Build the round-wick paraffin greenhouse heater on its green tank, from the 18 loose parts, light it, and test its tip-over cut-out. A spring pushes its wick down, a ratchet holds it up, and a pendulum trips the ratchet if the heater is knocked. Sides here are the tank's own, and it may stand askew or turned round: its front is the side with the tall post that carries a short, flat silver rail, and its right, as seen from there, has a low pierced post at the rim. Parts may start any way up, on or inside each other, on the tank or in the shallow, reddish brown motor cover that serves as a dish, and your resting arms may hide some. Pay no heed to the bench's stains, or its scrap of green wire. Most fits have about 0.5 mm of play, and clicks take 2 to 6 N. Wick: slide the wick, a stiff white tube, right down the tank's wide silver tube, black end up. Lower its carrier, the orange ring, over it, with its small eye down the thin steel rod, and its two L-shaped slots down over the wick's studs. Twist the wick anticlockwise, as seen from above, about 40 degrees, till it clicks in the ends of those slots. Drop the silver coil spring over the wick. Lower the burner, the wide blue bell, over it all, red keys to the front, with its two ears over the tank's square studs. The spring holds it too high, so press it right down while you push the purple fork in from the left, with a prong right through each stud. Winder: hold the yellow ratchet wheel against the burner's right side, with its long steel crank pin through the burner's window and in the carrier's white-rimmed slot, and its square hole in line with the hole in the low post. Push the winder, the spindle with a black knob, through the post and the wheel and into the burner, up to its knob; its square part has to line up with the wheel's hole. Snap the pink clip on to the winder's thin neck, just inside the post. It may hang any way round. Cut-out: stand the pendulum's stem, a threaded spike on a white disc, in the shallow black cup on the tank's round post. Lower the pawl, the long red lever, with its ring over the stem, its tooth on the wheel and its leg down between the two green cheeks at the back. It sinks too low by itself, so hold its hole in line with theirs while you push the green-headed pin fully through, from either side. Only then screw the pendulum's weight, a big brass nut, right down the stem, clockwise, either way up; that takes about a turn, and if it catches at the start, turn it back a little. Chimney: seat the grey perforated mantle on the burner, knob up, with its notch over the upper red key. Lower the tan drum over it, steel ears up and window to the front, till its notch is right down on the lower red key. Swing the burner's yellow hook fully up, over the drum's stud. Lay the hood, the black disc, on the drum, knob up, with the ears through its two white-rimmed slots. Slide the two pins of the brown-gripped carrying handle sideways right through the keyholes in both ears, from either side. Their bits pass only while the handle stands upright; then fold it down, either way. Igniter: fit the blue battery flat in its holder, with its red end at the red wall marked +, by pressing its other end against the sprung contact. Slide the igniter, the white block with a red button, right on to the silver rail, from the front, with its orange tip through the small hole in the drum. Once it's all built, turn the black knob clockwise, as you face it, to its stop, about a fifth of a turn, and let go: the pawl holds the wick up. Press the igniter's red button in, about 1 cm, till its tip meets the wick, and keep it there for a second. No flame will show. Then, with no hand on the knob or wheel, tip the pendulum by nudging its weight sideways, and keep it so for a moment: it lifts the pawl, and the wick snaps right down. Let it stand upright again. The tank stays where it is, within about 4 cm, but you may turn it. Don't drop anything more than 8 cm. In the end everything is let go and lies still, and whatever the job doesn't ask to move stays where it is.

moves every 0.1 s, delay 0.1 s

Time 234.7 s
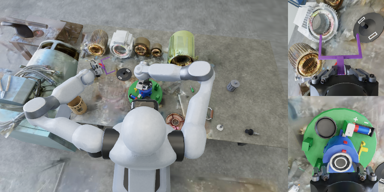C562 R507791422504597522402500520062e580679373 L427788456512572568528564428018e376706333

R500504498 L528506499489513505490
R500504498 L527508497488513503490
R500504498 L526509496488514502490
R500504498 L525508496488513502490
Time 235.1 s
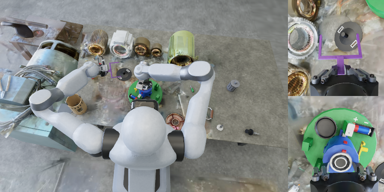C562 R507791422504597522402500520062e580679373 L439791453521584551508550414018e382703343

R500504498 L524509495487513501490
R500504498 L524508495488513500490
R500504498 L522509495488512499490
R500504498 L524510493487513498490
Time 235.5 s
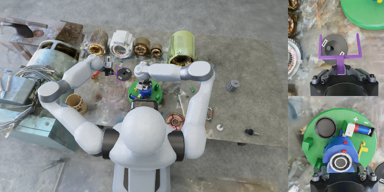C562 R507791422504597522402500520062e580679373 L450795449529591528490532406018e390702354

R500504498 L524511493488513497490
R500504498 L524512492488513497490
R500504498 L525515489487513497490e534506527
R500504498 L528515489488512496490e537508526
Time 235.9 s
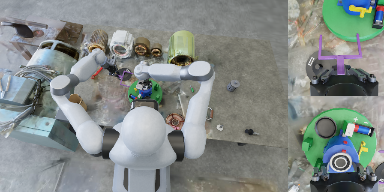C562 R507791422504597522402500520062e580679373 L459798446537593507473518405018e400704363

R500504498 L513511495494506499490
R500504498 L513511494494506499490
R500504498 L522513488492509496490
R500504498 L525513490493508496490
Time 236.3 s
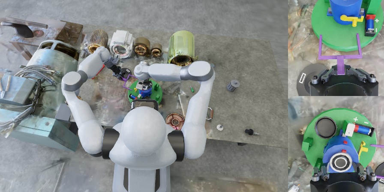C562 R507791422504597522402500520062e580679373 L467802442540591490460508409018e411707370

R500504498 L518512491495506498490
R500504498 L517510493496504498490
R500504498 L519510491496504497490
R500504498 L515509493497504498490
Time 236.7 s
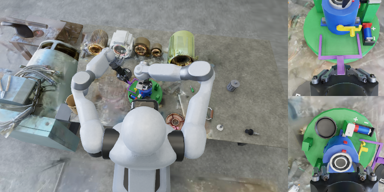C562 R507791422504597522402500520062e580679373 L476807438543588479451502413018e421712374

R500504498 L511507495497503499490e514500506
R500504498 L510505495498502499490e512498505
R500504498 L504505497499502500490
R500504498 L503501499
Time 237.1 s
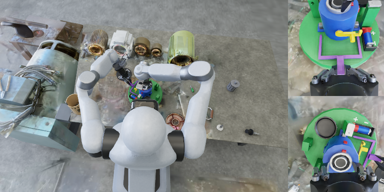C562 R507791422504597522402500520062e580679373 L480809436543587475448500414018e425713376

R500504498 L505501498
R500504498 L506500496
R500504498 L508500496
R500504498 L507500497e501492502
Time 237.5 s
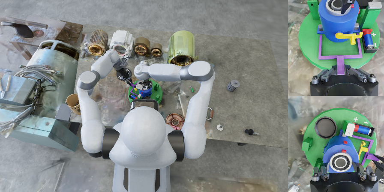C562 R507791422504597522402500520062e580679373 L482809434543586474448500415018e426713376

R500504498 L504500498e502491502
R500504498
R500504498
R500504498
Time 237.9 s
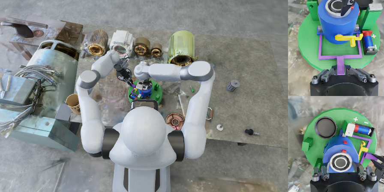C562 R507791422504597522402500520062e580679373 L483810434543586474448500415018e426711376

R500504498 L501499501
R500504498
R500504498
R500504498
R500504498
R500504498 L503499499
R500504498 L506499497
R500504498 L505499497
R500504498 L501500498
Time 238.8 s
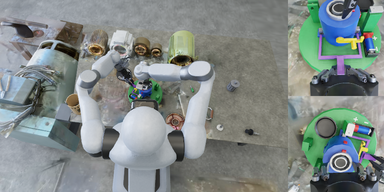C562 R507791422504597522402500520062e580679373 L485809433543586474448501415018e426711376

R500504498
R500504498
R500504498
R500504498
R500504498
R500504498
R500504498
R500504498 L500501501
R500504498
R500504498
R500504498
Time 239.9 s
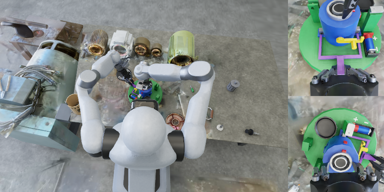C562 R507791422504597522402500520062e580679373 L484809434543586474448501414018e426710376

R500504498
R500504498
R500504498
R500504498
R500504498
R500504498
R500504498 L503500498
R500504498 L505499497
R500504498 L506499497
R500504498 L505499497
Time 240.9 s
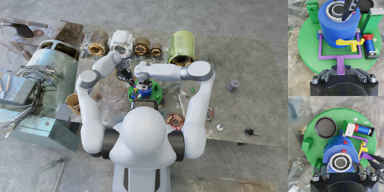C562 R507791422504597522402500520062e580679373 L486809432543586473448500415018e426710376

R500504498 L505499498
R500504498 L505499497
R500504498 L505499497
R500504498 L506498497e500491501
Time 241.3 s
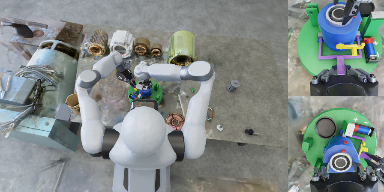C562 R507791422504597522402500520062e580679373 L489809431543586474448500415018e426710376

R500504498 L506498497e501491501
R500504498 L503499498
R500504498 L505499498
R500504498 L506499497
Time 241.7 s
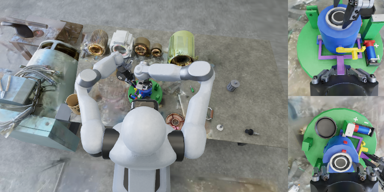C562 R507791422504597522402500520062e580679373 L490809430543586474448500415018e426708377

R500504498 L505498498
R500504498 L505498498
R500504498 L506497497500500499490
R500504498 L505497498
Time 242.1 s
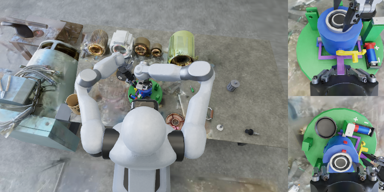C562 R507791422504597522402500520062e580679373 L492809429543586474448500414018e426707377

R500504498 L507497497
R500504498 L509496495499500498490
R500504498 L509497495
R500504498 L509497496
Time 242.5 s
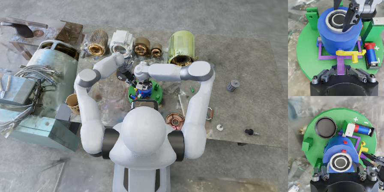C562 R507791422504597522402500520062e580679373 L492809429543586474449500414018e425707376

R500504498 L509497496
R500504498 L509497496
R500504498 L509497496
R500504498 L509497496
R500504498 L509497496
R500504498 L509497496
R500504498 L509497496
R500504498 L505498498
R500504498 L501500499500500500490
R500504498 L501500499500500500519
R500504498 L502499499500500500519
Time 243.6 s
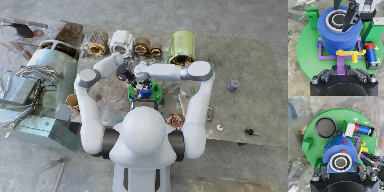C562 R507791422504597522402500520062e580679373 L492809429543586474449500414019e425707376

R500504498 L502500499500500500515
R500504498 L501500500
R500504498
R500504498
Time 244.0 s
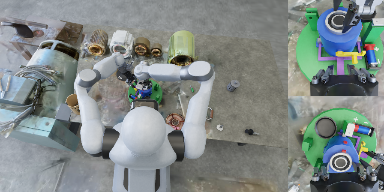C562 R507791422504597522402500520062e580679373 L492809428543586474449500414035e424706376

R500504498
R500504498 L491482506
R500504498 L483465510
R500504498 L487472511
R500504498 L496490505
R500504498
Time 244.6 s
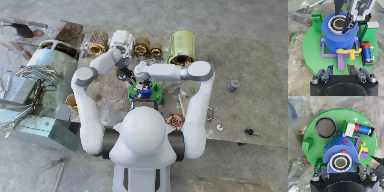C562 R507791422504597522402500520062e580679373 L488800431543586475449500414035e423703376

R500504498
R500504498
R500504498
R500504498
R500504498
R500502499
R500500500
R500500500500500500517
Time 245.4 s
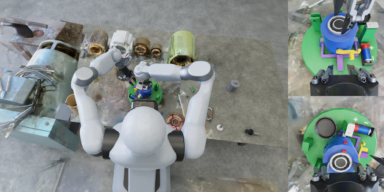C562 R507791422504597522402500519062e580679373 L488800431543586474449500414035e423703376

R500500500500500500517
R500500500500500500515
R500500500500500500505
hold
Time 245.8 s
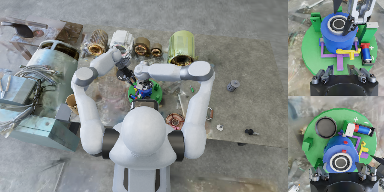C562 R507791422505597522402500520077e580679373 L488800431543586474449500414035e423703376

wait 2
R498481495
R497461490
R495468496
R498489500
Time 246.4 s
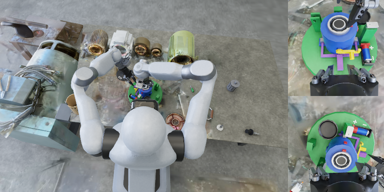C562 R506781419505597523402500520078e581675372 L488800431543586474449500414035e423703376

hold
hold
hold
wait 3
R500477500500500500470
